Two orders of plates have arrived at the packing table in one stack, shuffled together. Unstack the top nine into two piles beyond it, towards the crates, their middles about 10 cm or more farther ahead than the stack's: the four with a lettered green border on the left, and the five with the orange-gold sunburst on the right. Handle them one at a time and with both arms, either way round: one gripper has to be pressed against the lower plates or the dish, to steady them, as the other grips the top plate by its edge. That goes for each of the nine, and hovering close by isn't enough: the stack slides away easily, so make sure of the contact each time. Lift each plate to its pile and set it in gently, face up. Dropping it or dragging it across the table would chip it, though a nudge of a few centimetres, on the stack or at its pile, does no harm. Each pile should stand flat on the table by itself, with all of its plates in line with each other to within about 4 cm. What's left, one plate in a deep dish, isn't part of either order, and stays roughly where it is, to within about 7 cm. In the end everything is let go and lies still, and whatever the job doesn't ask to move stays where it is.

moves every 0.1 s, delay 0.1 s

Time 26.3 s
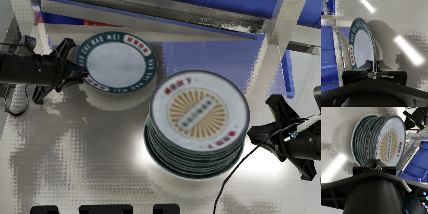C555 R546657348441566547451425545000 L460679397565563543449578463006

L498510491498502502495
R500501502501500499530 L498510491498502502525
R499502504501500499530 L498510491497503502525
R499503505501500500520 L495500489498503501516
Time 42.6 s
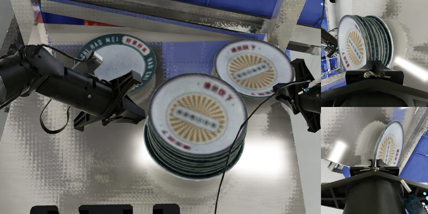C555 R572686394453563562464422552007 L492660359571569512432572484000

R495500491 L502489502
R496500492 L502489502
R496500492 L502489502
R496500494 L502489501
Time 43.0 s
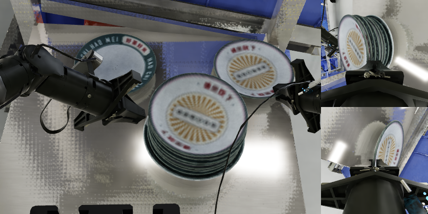C555 R572686394453563562464422552007 L492660359571569512432572484000

R496499494 L502489501
R496500495 L502489502
R496500495 L502489502
R496500495 L502489502
R497500495 L502489502
R497499495 L502489502
R497500495 L502490501
R496500495 L501492501
R496499495 L500495500
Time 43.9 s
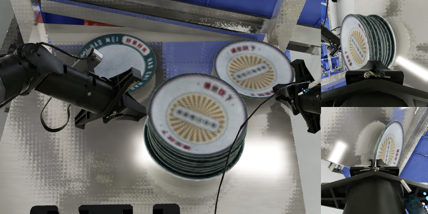C555 R572686394453563562464422552007 L492658359572568513434573485000

R496499495 L500497500
R497500495 L501497499
R497500495 L501497499
R496500495 L501497499
R496499495 L500497499
R496499495500498500524 L503498500
R497500495500498500524 L505500500
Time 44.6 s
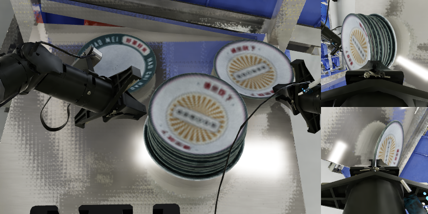C555 R572687392453564561464423553014 L492658360572568513434573485000

R500492491501498500516 L508501501
R504487487 L510503502
R503479476500497500500 L512504501
R500470470501496500500 L512505501
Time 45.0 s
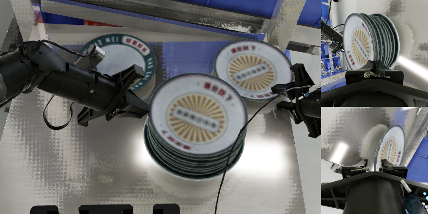C555 R572686388453566559463425554029 L495657360573567513434574485000

R498471480502496501500 L508504501
R492467481504495501500 L507504501
R488465477504494502500 L507503501
R486464472503494502500 L508503500
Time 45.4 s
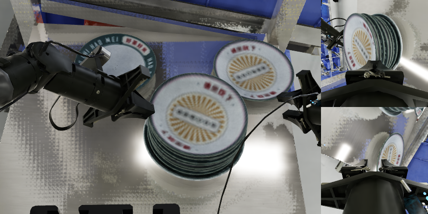C555 R571680379452567557461425554029 L496658360573567513434574485000

R484464470503493502500 L508504500
R482466469503493501500 L509506499
R482468470502494501500 L509507499
R478473471502494501500 L508508499
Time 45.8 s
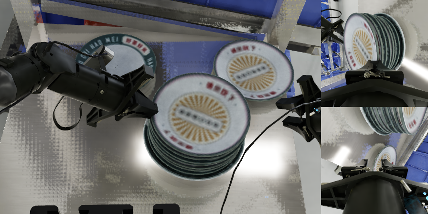C555 R566671368448566554457425550029 L498657360573567514434574485000

R475477471501495502500 L508510499
R474481474501495502500 L507510498
R472483475501495502500 L505511498
R471485477501495502500 L502512498
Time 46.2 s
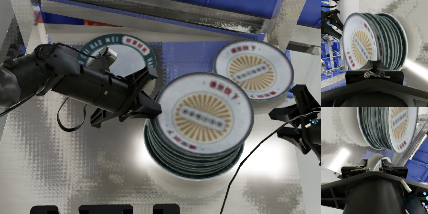C555 R559666359446567552454426548029 L500658360573567514435575484000

R474486480501495502500 L500513498
R481489487501497502500 L500513497
R483490491501498502500 L500514497
R484491494 L499515497
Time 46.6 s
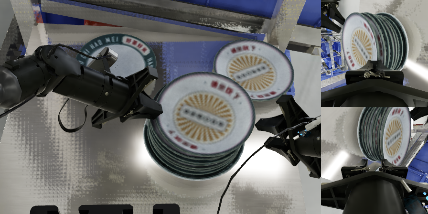C555 R552663352444567549452425546029 L500658360574566514436575484000

R486492497501499502500 L499515497
R490493500 L499515497
R493494502501500501500 L499515497499501503500
R496494503 L499515497499501503500
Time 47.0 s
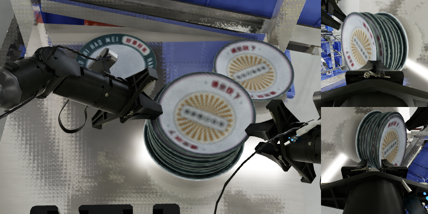C555 R547662349442566547451425545029 L500659360574566515436575485000

R496495506 L499515497499501503500
R495495509 L499515497499501503500
R494495510 L499515497499501503500
R495495511 L499515497499501503500
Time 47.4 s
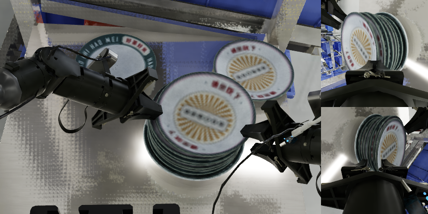C555 R545662349442567546450426544029 L500659360574566515436575485000

R498495510 L499515497499501503500
R500495510 L499514497498501502500
R501495510 L499513497498501502500
R502495509 L499513497498501503500
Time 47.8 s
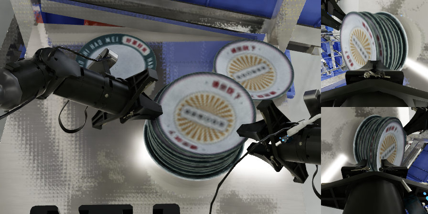C555 R544662349442567546450426544029 L500659360574566515436576486000

R502494509 L499513497498501503500
R502494509 L499513497498501503500
R501495509 L499513497498501503500
R501494509 L499513497498501503500
R501494509 L499513497498501503500
R502495509 L499513497498501503500
R502495509 L499513497498501503500
R502494509 L499512497499501503500
R501494509 L499512497499501503500
R501494509 L499512497499501503500
R502495509 L499512497498501502500
R502495509 L499512497498501502500
R502494509 L499512497498501503500
R501494509 L499512497498501503500
R501494509 L499512497498501502500
R501495509 L499512497
R502495509 L499512497498501503500
R502494509 L499512497498501503500
R502494509 L499512497498501502500
R501495509 L499512497
R501495509 L499512497498501503500
R501495510 L497511497498501503500
R501496510 L496511496
R501496510 L495511496
R501495510 L494511496
R501495510 L494511496
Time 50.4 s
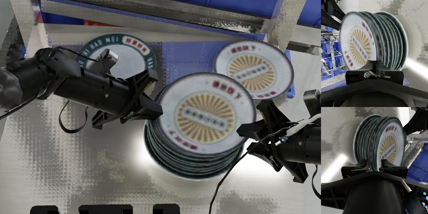C555 R544662349442567546450426545029 L500659360574566515436575486000

R501496510 L494511496498501502500
R501496510 L495511496498501502500
R501495510 L495511495498501502500
R501495509 L495511495498501503500
R501495510 L495511496498501503500
R501496510 L495510496498500503500
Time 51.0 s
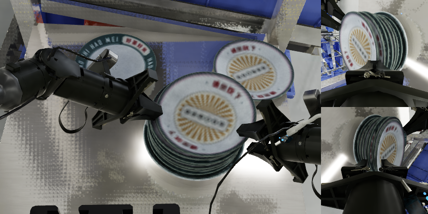C555 R544662349442567547450426545029 L500659360574566515436575486000

R501495510 L495510496498501503500
R501496509 L495511496498501503500
R501496509 L495510496498501503500
R501495510 L495510496498501503500
R501496510 L495511496498501503500
R501496510 L495510496498501503500
R501496509 L495510496498501503500
R501495509 L495510496498501503500
R501495509 L495510496498501503500
R501495509 L495510496498501503500
R501495509 L495510496498501502500
R501495509 L495510496498501502500
R501496509 L495510496498501503500
R501496507 L495510496498501503500
R501497505 L495510496498500502500
R500497503 L495510496498501502500
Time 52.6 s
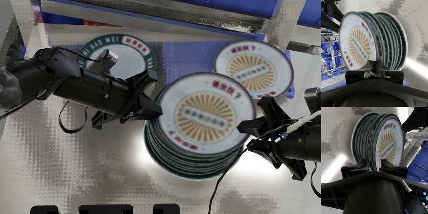C555 R544662350442566548452425545029 L500659360574566515436575486000

R500497503 L495510496498501503500
R500498503 L495510496498501503500
R500498503501500499471 L495510496498500502500
R500498503501500499471 L494510496498501503500
R500497503501500500486 L494511496498501503500
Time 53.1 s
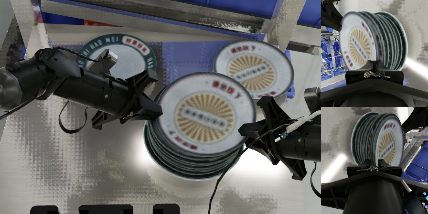C555 R544661351442566548451425544007 L500659360574565515436576486000

R501499502500500500494 L494511496498501503500
R504489500501501501494 L495511496498501503500
R505480499501501502494 L495512496498501503500
R508471501502501504494 L495511496498501503500
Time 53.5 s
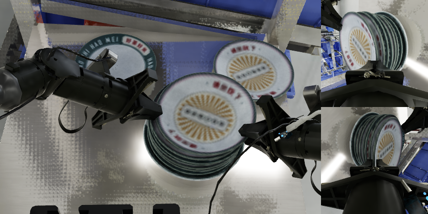C555 R544660350441566547450425543007 L500659360574565515436576486000

R509463506504502505494 L495511496498501503500
R512464519505503505494 L495511496498501503500
R514466530505504505494 L495510496498501502500
R509474526504503504495 L495510496498501502500
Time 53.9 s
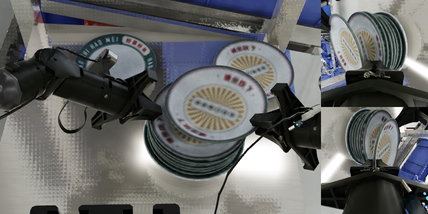C555 R549653355441563550454423543007 L500659360574566515436575486000

R512481529503504504495 L496510496498501502500
R515484533503505504495 L496510496498501502500
R517484535504505504495 L496509496
R519485538505506503495 L497504496
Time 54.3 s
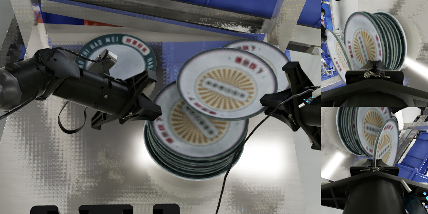C555 R554652363442563552457423546006 L499660360574566515436575486000

R521486539505506502495 L497498496498501502500
R522486540505506502495 L497494496
R524488540506507501495 L498487497
R524490540506507501495 L498479497
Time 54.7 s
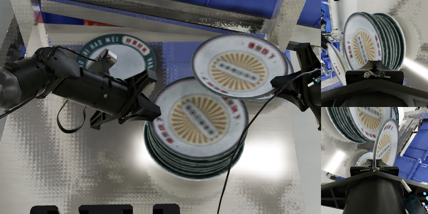C555 R561654375444563554460423550006 L499659360572568513434574485000

R522490536506506501495 L499475498
R520496533506506500495 L494475499
R519501532506505500495 L490475500502499498500
R515499526506504499495 L490478500502499498500
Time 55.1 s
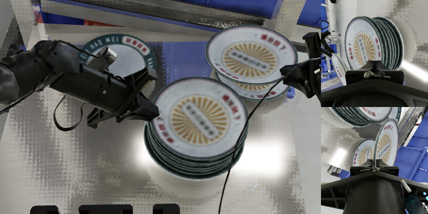C555 R568660385448564556464424553006 L497656359571569511432572484000

R512503521507503499495 L489489502502499498500
R510508518507503499495 L489501502502500498500
R506501514507502500495 L492502502502500498500
R503507508507501500495 L495504503503500497500
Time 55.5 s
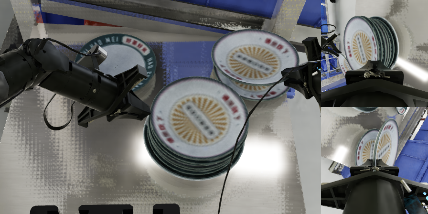C555 R572670390451565558465424555006 L493658359571570511432571484000

R500509505507500500495 L497505505502499497500
R499504503507499500495 L499504506502499497500
R498501503506499500495 L500500506502499498500
R497496503507499501495 L500495505502499498500
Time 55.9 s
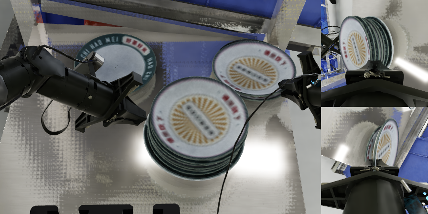C555 R573679391452565559465424555006 L492661359571569511432572485000

R496496503507498500495 L501493504502499498500
R496498501506498500495 L501493504502499498500
R497498500505497499495 L501493503502499498500
R497499498503497499495 L501493503501499498500
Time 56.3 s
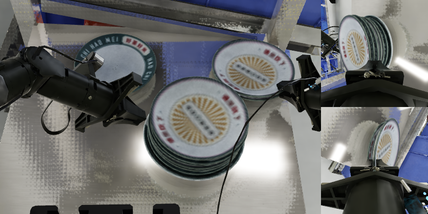C555 R572681392451562562467422552007 L492661359571569511432572485000

R496499497503497499495 L501492503501499497500
R496499497502498499495 L501492504501499497500
R496500497502497499495 L501492503502499498500
R497502496502497499495 L501493502
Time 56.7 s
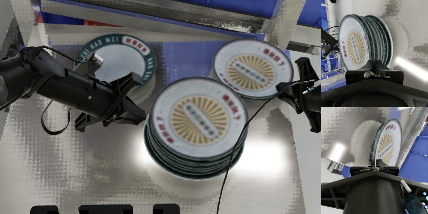C555 R572683392451561562466421551007 L492661359571569511433572485000

R497502496 L501493503
R496500495 L501492503
R495499494 L501492503
R495499494 L501492503
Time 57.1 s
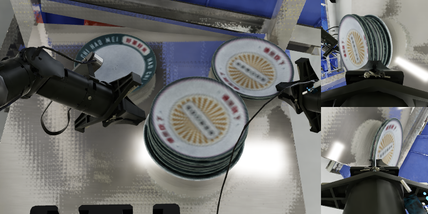C555 R573683393452561563466420550006 L492661359571569511433572484000

R495499494 L501492503
R495499494 L501492503
R495499494 L501492503
R495499494 L501492503
R495499494 L501493503
R495499494 L501494502
R495499494 L501494502
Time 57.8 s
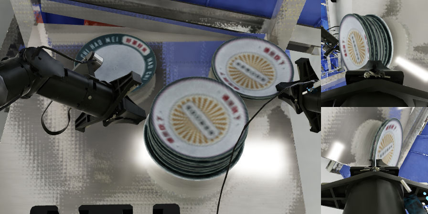C555 R573683393452561563466420550006 L492661359572569512433573484000

R495499494 L501494502
R495499494 L500494502
R495499494 L501494502
R495499494 L501494502
R496499494 L501494501
R496499494 L501494502
R495499494 L501494502
R495499494 L501494502
R495499494 L501494502
R495499494 L501494502
R495499494 L501495502
R495499494 L500496501
R495499494
R495499494
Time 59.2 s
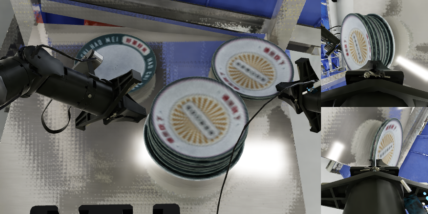C555 R573683393452561563466420550006 L492660360572568513434573485000

R495499494
R495499494
R496499494500497500525
R496499494500497500525
R495499494500497500516
R493491495502496500500
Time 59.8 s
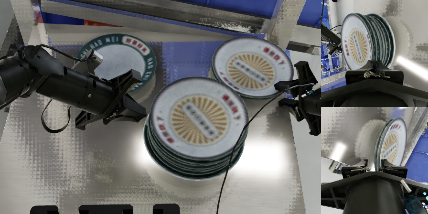C555 R573686392452562562467422553030 L492660360572568513434573485000

R493490495502496500500
R493490495502496500500
R493490495502496500500
R497485490502496500500 L505502501
R500480484502496500500 L510504502
R499474473502495500500 L512505503
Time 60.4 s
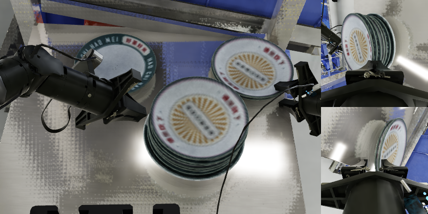C555 R574685391452563562466422553030 L493659360572568514434574486000

R496469466502494500500 L514507502
R489467462501493500500 L512507500
R483466461501492500500 L511506500
R481470463500493500500 L509505500
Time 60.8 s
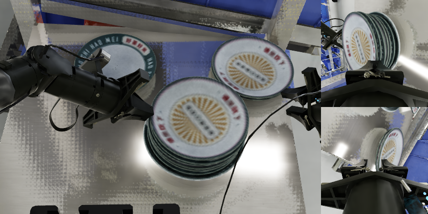C555 R573678380451564559462423552030 L496660360573567514434574487000

R479473463500493501500 L509506500
R477476463500493501500 L509506499
R477478465500493501500 L509507499
R474482465499493501500 L509508499
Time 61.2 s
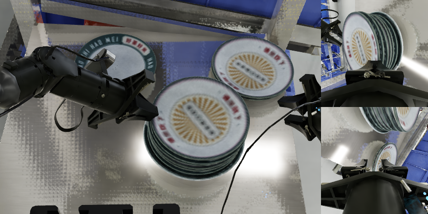C555 R567671369448565556458424549030 L498660361573567514434574487000

R470485465499493501500 L509509499
R470488469499494501500 L508509498
R468490470499494501500 L504510498
R470492473499494502500 L500511497
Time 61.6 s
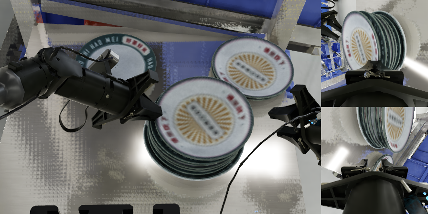C555 R559666360446566553454425547030 L500660361573567514434574487000

R473494475499495502500 L499512497
R480496482499496502500 L498512497
R482497486498497501500 L498513497
R484497490 L498514497
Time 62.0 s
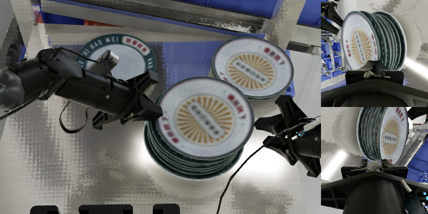C555 R552664353443565550452424544030 L500661361573566514435575486000

R485498492 L498514497
R489499494499499501500 L498514498
R492500495 L498514498
R495500497 L498513497498500502500
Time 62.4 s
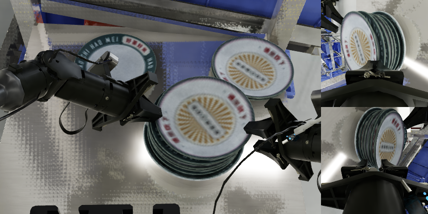C555 R547664351442566548451424544030 L500661361574566514435575487000

R495501500 L498513498497500502500
R494501503 L499513498497500502500
R493501504 L499512497498500502500
R495501504 L499511497
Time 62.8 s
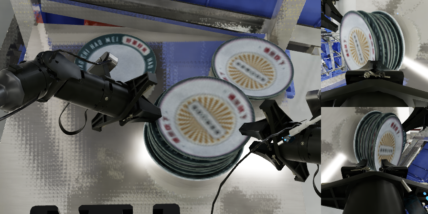C555 R545664350442566548451425543030 L499662361573566514435575486000

R498500504 L499511497
R500500504 L499511497498500502500
R500500503 L499511497
R501500503 L499511497
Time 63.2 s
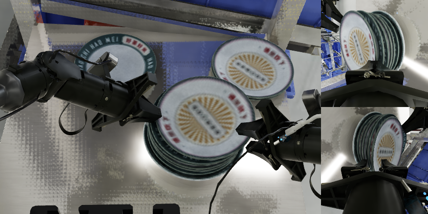C555 R544664351442566548450425544030 L499662361573566515435575486000

R501500503 L499511497498500502500
R501500503 L499511497498500502500
R501500503 L500510497
R501500503 L500509497
R501500503 L500508497
R501500503 L500508497
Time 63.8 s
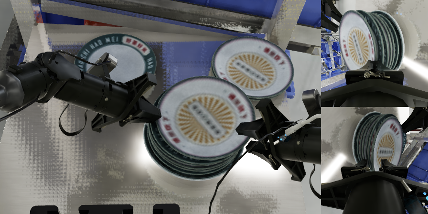C555 R544664351442566548451425544030 L499662361573566515435575486000

R501500503 L500508497
L500508497
L500509497
L500508497
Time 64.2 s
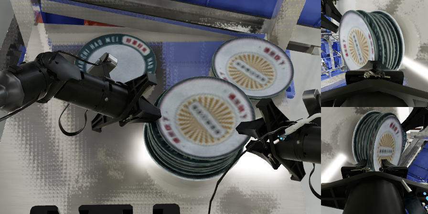C555 R544664351442566548452425545030 L499662361573566515435575485000

L500508497
R500499501500500499471 L498509497
R500499501500500500471 L497509497
R500499500501500500486 L497509497
R500499500500499500494 L498509497
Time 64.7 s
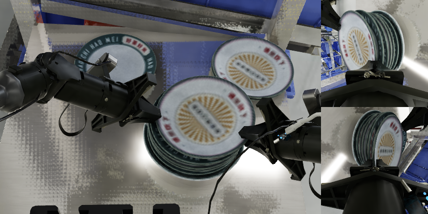C555 R545664351442566548452425545007 L499662361574566515436575485000

R502490498501499501494 L498509497
R503479497502500502494 L497509497
R506470500503500503494 L498509497
R508463505504501504494 L498509497
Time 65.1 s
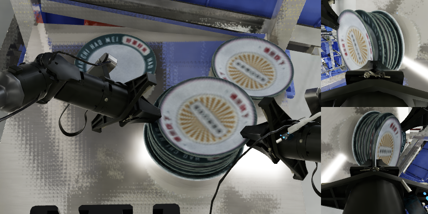C555 R546661351442566548452425545007 L499662361574566515436575485000

R510465518505501505494 L498508497
R511468528505501505494 L498508496
R509477526504501504494 L498508496
R512483529504503503494 L498507496
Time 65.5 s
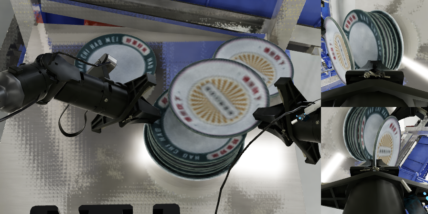C555 R551654358442563551455423544007 L499663361573566515435575485000

R514486532504504503494 L499507497
R517486535504505503494 L499506497
R520487538505505502494 L499501497
R522488539505506502494 L500495497
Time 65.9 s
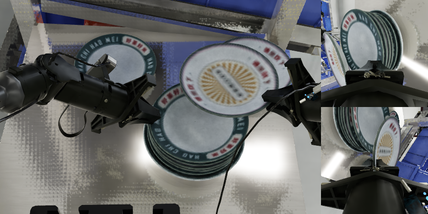C555 R556654368443563553459422547007 L499663361573566515435575485000

R523488540505506501494 L501490497
R523491539505506501494 L501482497
R523493538506506500494 L501476497
R521494534506506500494 L502473497
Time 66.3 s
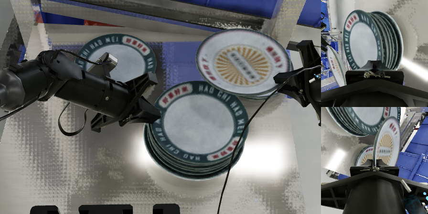C555 R564658380446563556462423551007 L499662360571569513433573483000

R519499531506505500494 L496473497
R517505529506504499494 L490476497
R513502523506503499494 L489480498
R509506517506502499494 L487493499
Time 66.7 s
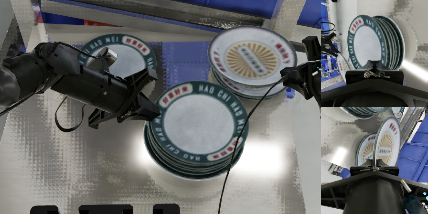C555 R570667388449564557465424555007 L498657359572568512433573484000

R506508514507501499494 L487504499
R503502510507500499494 L489505499
R501502506507499499494 L493504501
R498500502507499500494 L495504502502500498500
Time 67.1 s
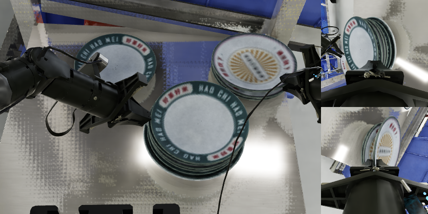C555 R573676391452565559465424555007 L494661358571569511433572484000

R496498501507498500494 L495504503502499498500
R496494501506498500494 L497501503
R495495500506497499494 L498498504
R494496498505496499494 L499495504
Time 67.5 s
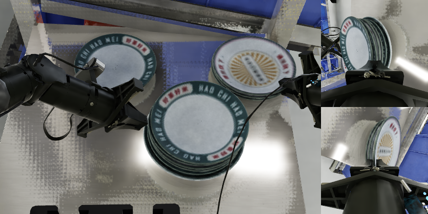C555 R573679393452563561467422554007 L493663357572569512433573485000

R494496497504496499494 L499495503
R494497496503496499494 L499495503
R494499495503496499494 L500495503
R494501495503496498494 L499495503
